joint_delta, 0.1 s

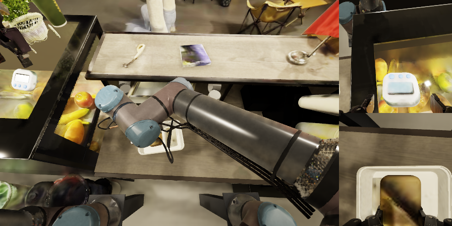R joints 132 -75 101 -104 -104 38, 330 89 137, 3 -30 -95, -11 95 -30, 53. L joints 93 -79 60 -51 -84 15, 447 488 432, -34 7 -94, 21 98 0, 88. Camera 109 21 747, 46 -1 -89, -1 -100 0

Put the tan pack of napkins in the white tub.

R503504500495499505460
